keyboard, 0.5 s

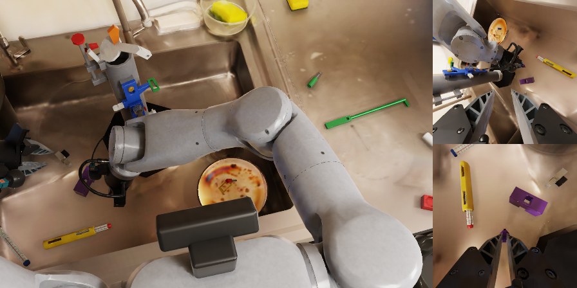R -262 1069 390, -37 93 -5, -12 0 99, 5. L -346 825 375, 47 79 39, -49 60 -63, 29. Camera 1115, 0 90 44, 100 0 0

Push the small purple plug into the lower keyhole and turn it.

R> d3 r21 w2 i2 q2 l1 x5
